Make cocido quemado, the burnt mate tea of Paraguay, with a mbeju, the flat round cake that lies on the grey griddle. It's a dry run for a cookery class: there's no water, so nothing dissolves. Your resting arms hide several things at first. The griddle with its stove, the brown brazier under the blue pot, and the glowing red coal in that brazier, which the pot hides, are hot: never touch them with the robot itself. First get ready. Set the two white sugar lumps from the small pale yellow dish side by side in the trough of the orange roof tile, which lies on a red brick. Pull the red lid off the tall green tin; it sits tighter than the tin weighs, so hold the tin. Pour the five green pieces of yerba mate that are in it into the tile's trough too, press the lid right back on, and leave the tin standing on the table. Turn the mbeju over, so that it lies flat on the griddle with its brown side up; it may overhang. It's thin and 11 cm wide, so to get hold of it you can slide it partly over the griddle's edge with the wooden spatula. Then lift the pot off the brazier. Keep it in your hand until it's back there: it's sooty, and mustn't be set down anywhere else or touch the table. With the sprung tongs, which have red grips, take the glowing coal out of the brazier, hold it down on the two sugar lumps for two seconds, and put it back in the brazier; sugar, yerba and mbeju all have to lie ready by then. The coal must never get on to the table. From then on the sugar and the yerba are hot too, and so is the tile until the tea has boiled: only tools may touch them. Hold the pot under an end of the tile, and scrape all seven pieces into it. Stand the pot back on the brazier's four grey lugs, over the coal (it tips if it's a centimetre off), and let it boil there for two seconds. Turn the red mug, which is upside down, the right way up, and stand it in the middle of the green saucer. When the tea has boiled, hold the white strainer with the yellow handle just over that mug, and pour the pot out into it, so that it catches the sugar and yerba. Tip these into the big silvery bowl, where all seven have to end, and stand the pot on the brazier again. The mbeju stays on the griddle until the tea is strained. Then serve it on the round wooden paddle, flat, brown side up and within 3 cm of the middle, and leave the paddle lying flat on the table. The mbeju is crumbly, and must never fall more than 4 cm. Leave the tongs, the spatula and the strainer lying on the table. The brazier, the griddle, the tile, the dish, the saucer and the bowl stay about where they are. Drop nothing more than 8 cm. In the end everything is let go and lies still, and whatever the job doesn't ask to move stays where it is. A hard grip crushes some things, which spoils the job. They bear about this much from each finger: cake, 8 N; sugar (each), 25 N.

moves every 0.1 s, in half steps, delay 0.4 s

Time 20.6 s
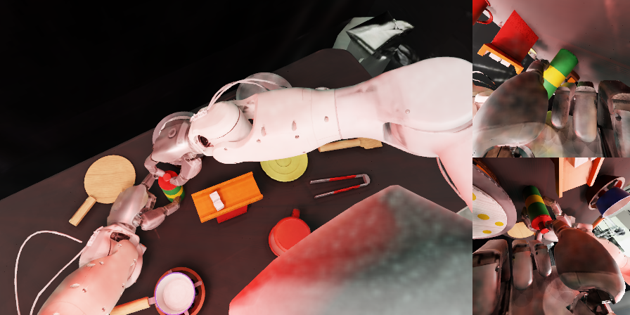C566 R463671318480594474582502443016e571599317 L463693317566564539449500586045e436612219

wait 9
R500488500
R500478500
R498464499
R500460500
R499474502
R499492502
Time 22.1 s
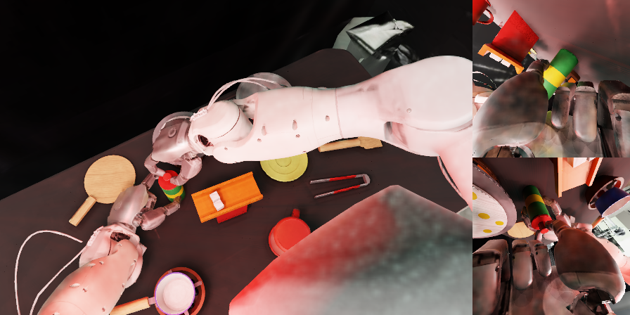C566 R463670318480594474582502443016e571598317 L463693317566564539449500586045e436612219

hold
hold
R499492521500504500490
R499484541500506500490
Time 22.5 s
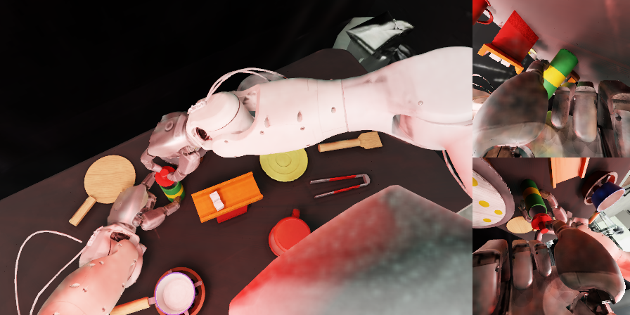C566 R463664318480594474582502443016e572595318 L463693317566564539449500586045e436612219

R498480550500508500490 L500478496495498497490
R498480547500508500490 L502456489491496492490
R498488527 L503440472477488480490
R499496506 L507434453463480469490
L516430445453478465490
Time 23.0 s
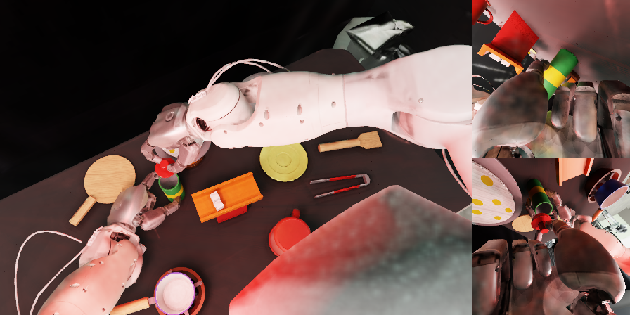C566 R463662324479594474580502441016e572594318 L463692316566564539448501586045e435610218

L526430444450478463490
L538436448449476465490
L547444451448476467490
L567454458447476471490
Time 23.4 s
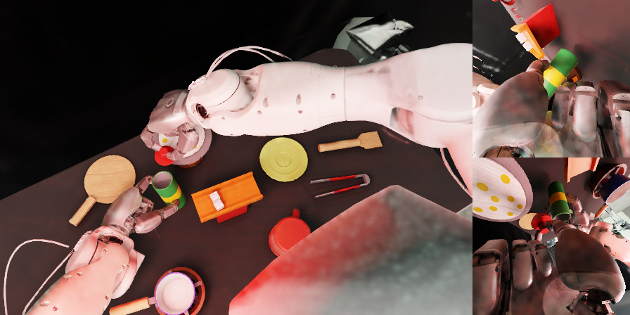C566 R463660329478594475579502439016e572593318 L465680309573560533442529576045e429601210

L578462462445476475490
L596472475444472476490
L608480487444468481490
L621492504449468488490
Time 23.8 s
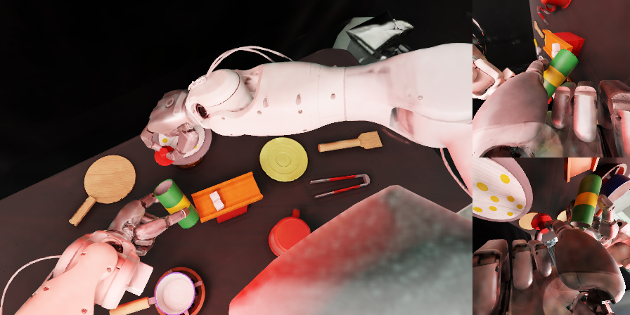C566 R463660329478594475579502439016e572593318 L474668298582551525443569545045e427591202

L621500523454466496490
L611508533463468497490
L592512540469470498490e565502603
L553518531477472484490e537516555
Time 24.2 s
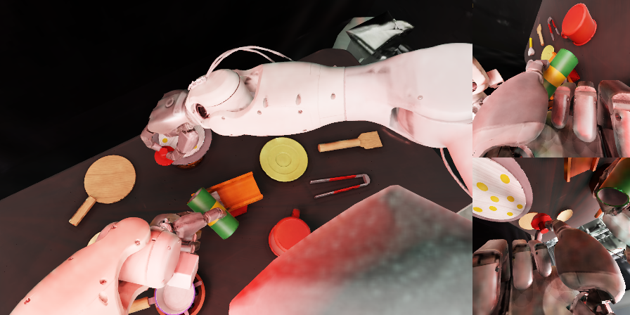C566 R463660329478594475579502439016e572593318 L495663293585547524452588498045e430584214

L521520524486474473490
L502522520485472470490
L502520520484472468490
L500514519488474470490e499520497
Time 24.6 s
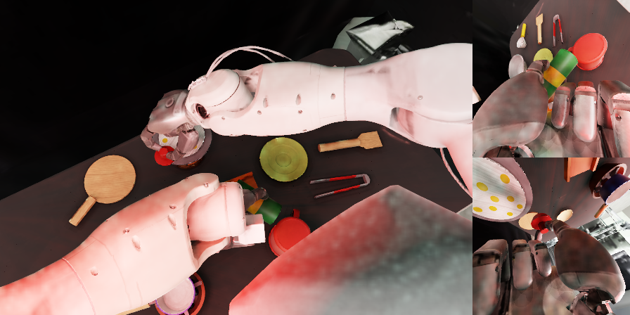C566 R463660328478594475579502439016e572593318 L516665300580551531461584463045e441581236

L498510515490476473490e500508500
L496502514494480478490
L496496511496482479490
L496492511497484477490
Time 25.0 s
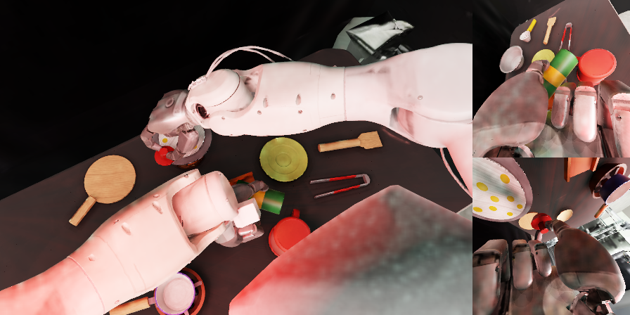C566 R463660328478594475579502439016e572593318 L517669305583536543490585448045e440589236

L494494510497484477490e494506490
L492494509497482477490e494502490
L489492510501482479490
L490494508501484479490
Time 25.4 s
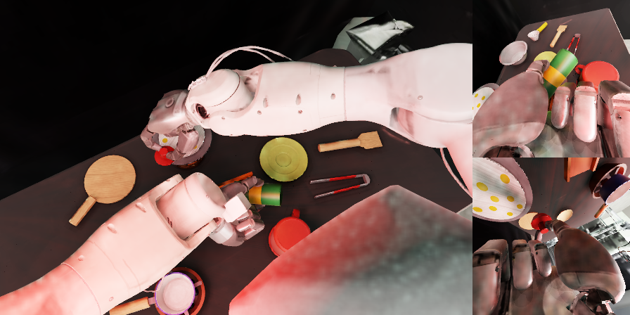C566 R463660328478594475579502439016e572593318 L516669307581524554513582444045e439592234

L490492508499484478490
L490492508499484478490
L490494508501482479490
L494496506500490488490
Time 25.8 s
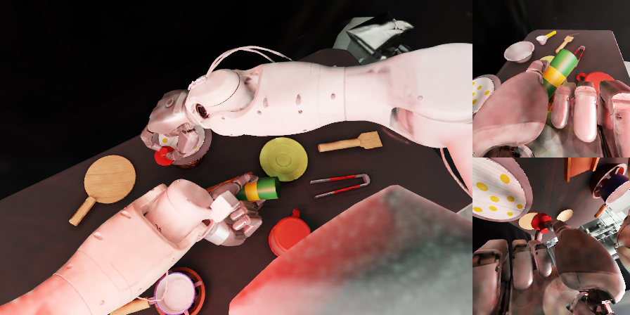C566 R463660328478594475579502439016e572593318 L515667309576512564533577446045e437594231

hold
hold
hold
hold
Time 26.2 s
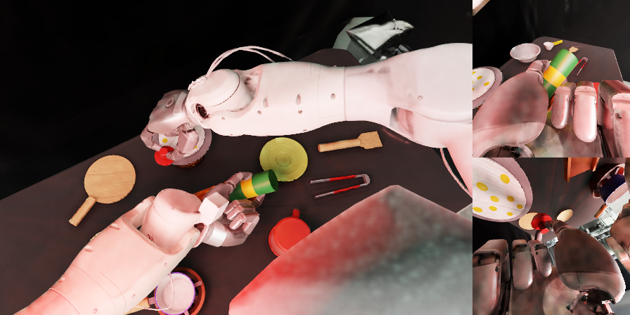C566 R463660328478594475579502439016e572593318 L513666311569502572550571450045e436599228

hold
hold
hold
L498480499502500501490
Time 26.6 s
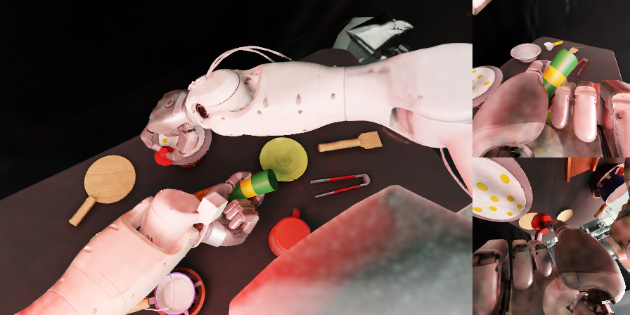C566 R463660328478594475579502439016e572593318 L513666311569502572550571450045e436599227

L497462498503502502490
L477468489515508514490
L461480479527516525490
L445486475537520536490
L437488470543524542490
